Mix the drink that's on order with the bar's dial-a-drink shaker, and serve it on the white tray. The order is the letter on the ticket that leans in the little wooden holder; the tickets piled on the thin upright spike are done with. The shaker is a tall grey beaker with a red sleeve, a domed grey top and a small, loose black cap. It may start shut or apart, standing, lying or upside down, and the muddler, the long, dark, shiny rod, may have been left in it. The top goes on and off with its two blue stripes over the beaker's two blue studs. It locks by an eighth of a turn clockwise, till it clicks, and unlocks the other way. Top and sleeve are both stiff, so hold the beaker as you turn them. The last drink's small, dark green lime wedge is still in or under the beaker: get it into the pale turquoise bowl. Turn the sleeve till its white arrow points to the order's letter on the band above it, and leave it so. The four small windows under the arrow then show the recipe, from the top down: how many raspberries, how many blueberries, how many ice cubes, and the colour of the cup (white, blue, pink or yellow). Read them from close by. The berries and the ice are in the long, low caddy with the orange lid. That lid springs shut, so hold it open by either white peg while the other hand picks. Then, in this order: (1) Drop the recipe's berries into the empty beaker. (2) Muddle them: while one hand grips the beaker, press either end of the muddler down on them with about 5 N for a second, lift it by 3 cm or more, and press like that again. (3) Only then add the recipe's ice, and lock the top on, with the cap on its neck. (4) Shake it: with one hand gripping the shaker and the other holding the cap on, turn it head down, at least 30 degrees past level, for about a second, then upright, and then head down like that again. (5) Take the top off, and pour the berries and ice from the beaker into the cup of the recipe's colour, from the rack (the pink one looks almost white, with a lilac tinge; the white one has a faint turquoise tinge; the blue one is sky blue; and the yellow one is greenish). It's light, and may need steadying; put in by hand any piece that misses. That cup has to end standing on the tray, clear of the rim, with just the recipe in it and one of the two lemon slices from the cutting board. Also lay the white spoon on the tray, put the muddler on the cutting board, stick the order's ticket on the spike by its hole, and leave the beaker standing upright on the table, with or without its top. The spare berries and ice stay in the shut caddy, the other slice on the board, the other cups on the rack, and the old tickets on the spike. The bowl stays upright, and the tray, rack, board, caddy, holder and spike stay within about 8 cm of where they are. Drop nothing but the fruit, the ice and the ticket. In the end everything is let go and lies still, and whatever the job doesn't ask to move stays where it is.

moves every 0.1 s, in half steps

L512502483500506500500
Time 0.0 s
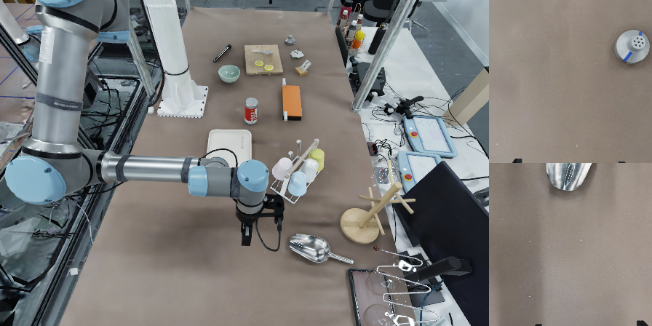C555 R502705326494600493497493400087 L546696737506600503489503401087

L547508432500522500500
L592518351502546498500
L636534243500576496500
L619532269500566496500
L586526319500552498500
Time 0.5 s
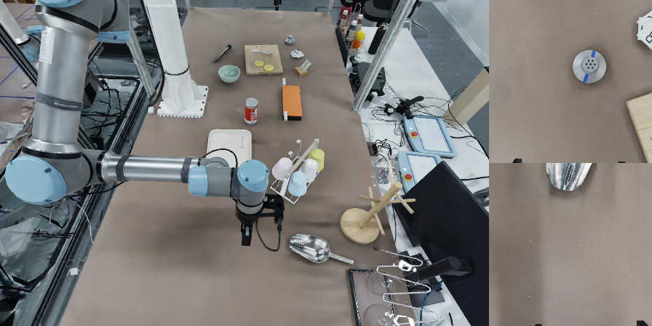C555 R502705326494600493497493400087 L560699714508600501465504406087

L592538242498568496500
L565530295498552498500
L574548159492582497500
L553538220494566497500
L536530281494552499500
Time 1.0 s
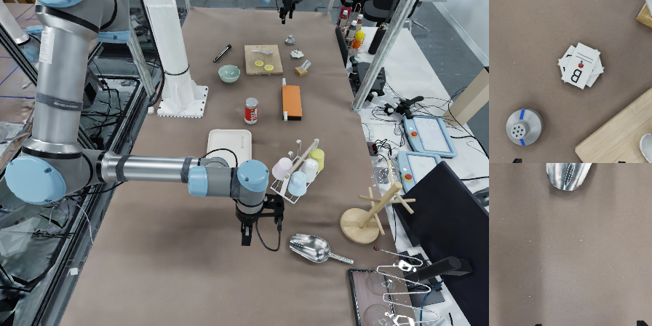C555 R502705326494600493497493400087 L571704676509600496437503423087

L517542168487574495500
L506534234490558497500
L502526282492546497500
L467534159483570496500
L467528224486556498500
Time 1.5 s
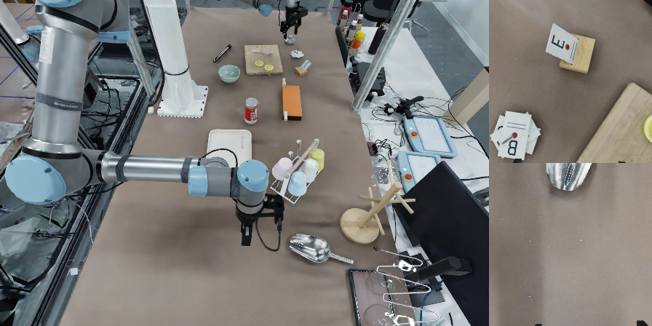C555 R502705326494600493497493400087 L572709636508599488416500445087

L469522276488546497500
L419522157480568498500
L429516224484556498500
L439512277486544498500
L377504174475564497500
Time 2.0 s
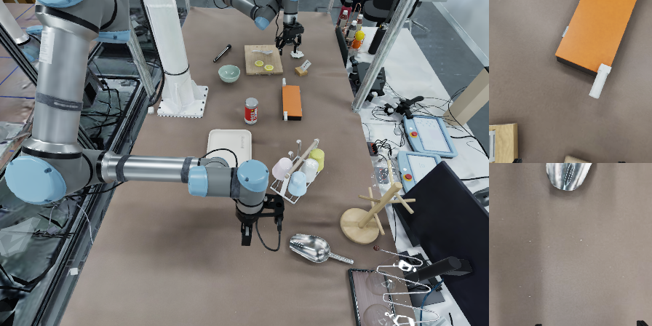C555 R502705326494600493497493400087 L564712594504597478404498472087

L396500240480550498500
L412498291484540498500
L350484207476556499500
L377486270480546498500
L399488316484536500500
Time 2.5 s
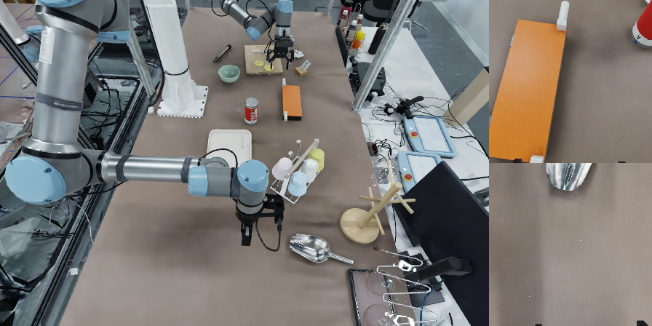C555 R502705326494600493497493400087 L547712556498595468400497498087

L343470254476548499500
L374474309480538500500
L321456251472548499500
L358462309478538500500
L341454301476540501500
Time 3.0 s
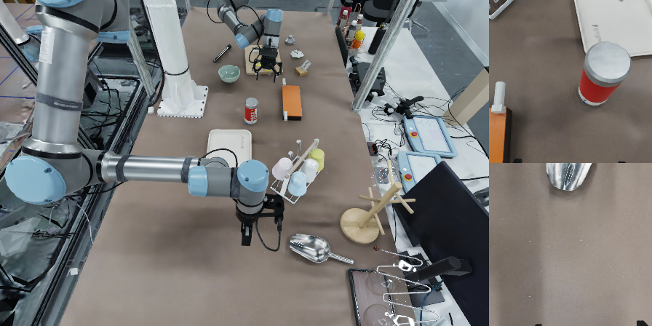C555 R502705326494600493497493400087 L525707524490590458402498520087

L363456336478532500500
L398466381484524500500
L433476423490516499500
L463486458494508501500
L481494478
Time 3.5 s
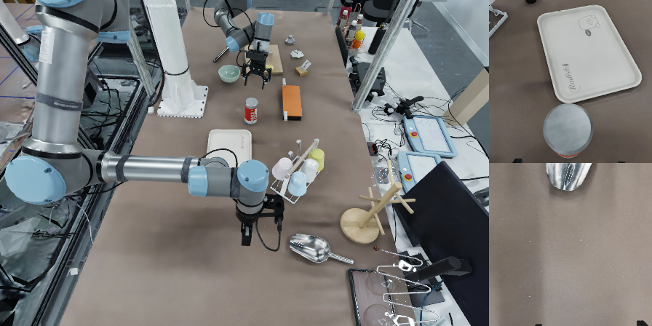C555 R502705326494600493497493400087 L511703507485587453405500531087

L491496489
L493498493
L495498494
L496500496
L498500496
L498500496
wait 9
L501520488
L497562460
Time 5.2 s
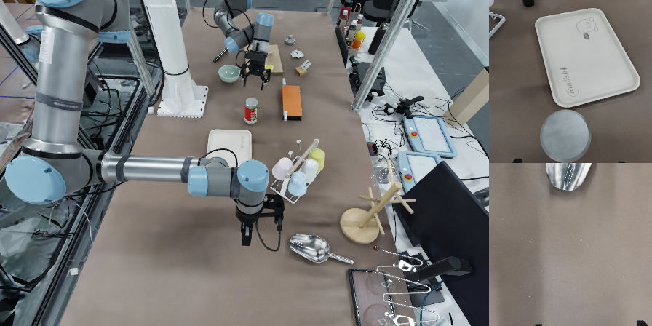C555 R502705326494600493497493400087 L510703505484586452405500532087

L495604434
L492614428
L493590442
L494560462
L496532480
